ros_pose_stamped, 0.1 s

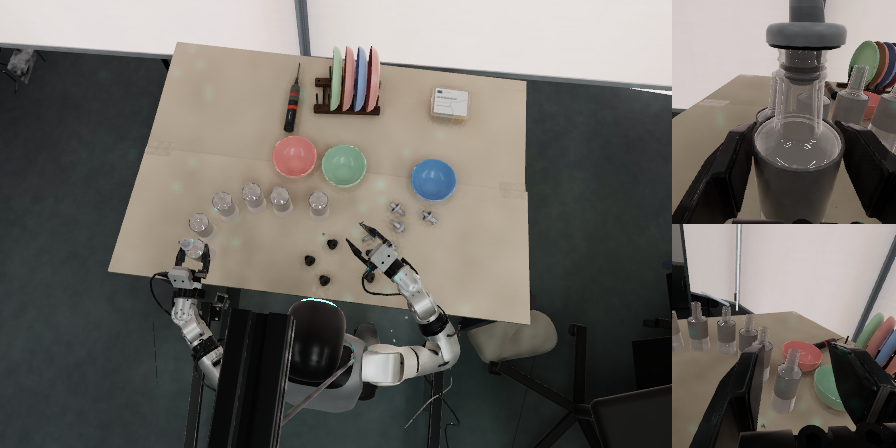R 287 -45 252, 57 82 3, 81 -57 16, 43. L 226 362 130, 100 3 6, 3 -100 7, 53. Camera -32 -43 1367, 29 4 -96, 15 -99 0
right_pose: {position: {x: 0.2871, y: -0.0445, z: 0.2517}, orientation: {x: -0.589, y: -0.370, z: -0.661, w: 0.280}}
right_gripper: {position: 0.0434}
left_pose: {position: {x: 0.2258, y: 0.3619, z: 0.1305}, orientation: {x: 0.686, y: 0.035, z: 0.727, w: 0.015}}
left_gripper: {position: 0.0530}

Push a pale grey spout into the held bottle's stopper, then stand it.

right_pose: {position: {x: 0.2871, y: -0.0446, z: 0.2517}, orientation: {x: -0.589, y: -0.370, z: -0.661, w: 0.280}}
right_gripper: {position: 0.0436}
left_pose: {position: {x: 0.2143, y: 0.4067, z: 0.1282}, orientation: {x: 0.692, y: 0.076, z: 0.717, w: -0.045}}
left_gripper: {position: 0.0418}
